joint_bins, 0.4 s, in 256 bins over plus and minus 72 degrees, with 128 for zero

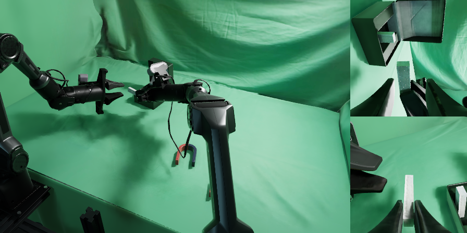R joints 30 143 -113 87 50 -95, 438 160 102, 10 94 -33, 96 -18 -23, 10. L joints 5 97 -31 38 -53 -105, 405 227 115, 87 -42 -24, 22 -11 97, 30. Camera -304 -330 655, 72 35 -60, 44 -90 1

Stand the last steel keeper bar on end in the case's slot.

128 128 129 129 128 127 0 128 128 128 128 128 128 78
